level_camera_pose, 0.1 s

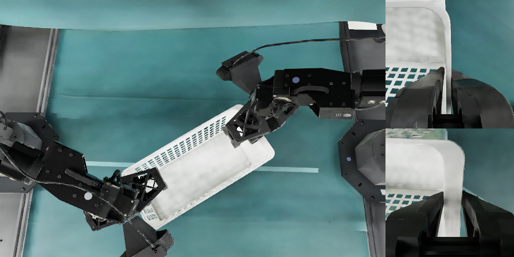R 129 654 190, -7 100 -5, 85 8 52, 17. L -120 663 48, 4 100 7, -85 7 -51, 2. Camera 805, -1 96 29, 100 1 0
R532663298493600495585508552017 L470666262504600507415507449002

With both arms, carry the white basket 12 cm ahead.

R532662298492600496585509552000 L470664261506600505415508448000
